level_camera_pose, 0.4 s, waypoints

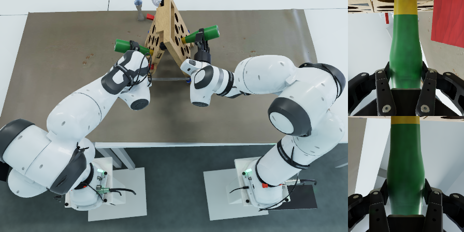R 117 941 794, 8 -2 100, -38 -93 1, 55. L -207 946 729, -21 26 94, -37 87 -32, 55. Camera 1160, -1 92 39, 100 2 0
R529735448508498600462407501055 L448736432479526594463587468055

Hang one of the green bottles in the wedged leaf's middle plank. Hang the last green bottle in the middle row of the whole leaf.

R531740449507498600475403500015 L447740433484530594476591466016
